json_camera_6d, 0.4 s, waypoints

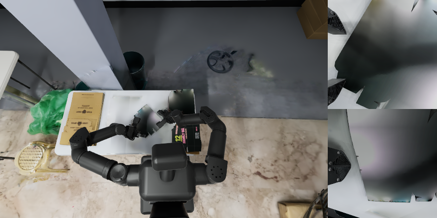R -51 25 1356, -48 -17 86, -50 -76 -43, 0. L -211 229 1295, 17 27 95, 95 22 -23, 82. Camera 1314, 0 -33 -94
{"right": {"position": [-0.051, 0.025, 1.356], "rotation": [-0.723, 0.631, -0.279, -0.496, -0.757, -0.426], "gripper": 0.000}, "left": {"position": [-0.211, 0.229, 1.295], "rotation": [0.267, -0.939, 0.215, 0.948, 0.217, -0.232], "gripper": 0.082}}

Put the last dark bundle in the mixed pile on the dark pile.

{"right": {"position": [-0.059, 0.035, 1.359], "rotation": [-0.725, 0.609, -0.321, -0.468, -0.778, -0.419], "gripper": 0.000}, "left": {"position": [-0.204, 0.225, 1.303], "rotation": [0.267, -0.945, 0.188, 0.943, 0.217, -0.251], "gripper": 0.082}}
